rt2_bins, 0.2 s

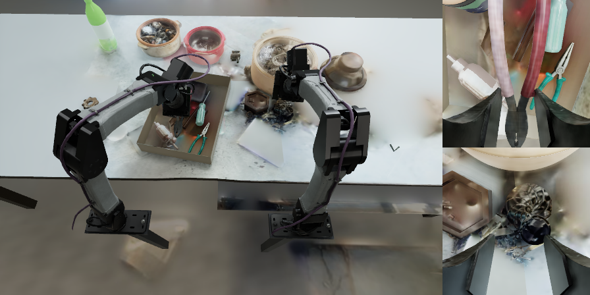R 459 -276 108, 59 -5 -80, -11 -99 -1, 59. L 362 117 124, 48 -1 -88, -4 -100 -1, 38. Camera -150 -46 845, 46 1 -89, 2 -100 0

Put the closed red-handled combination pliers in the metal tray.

0 129 111 128 128 128 127 80 129 123 114 129 128 127 255
